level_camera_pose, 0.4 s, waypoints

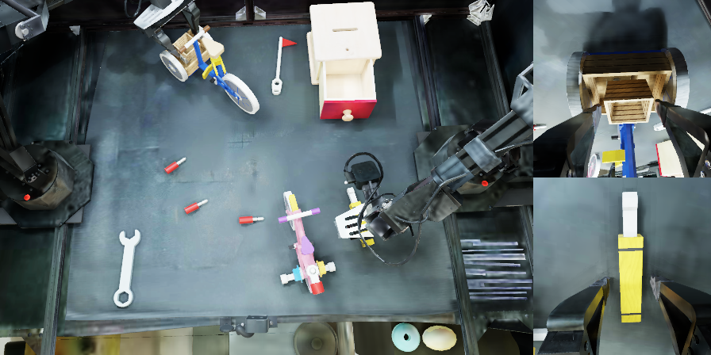R 201 898 180, -4 99 17, 97 0 25, 44. L -197 837 597, 25 94 -23, 68 0 73, 57. Camera 914, -1 95 30, 100 1 0
R550724295496599517597500525044 L451709399525594477568500573057

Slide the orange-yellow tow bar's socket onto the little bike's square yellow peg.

R550724295496598517597500525000 L451709399525594477568500573059
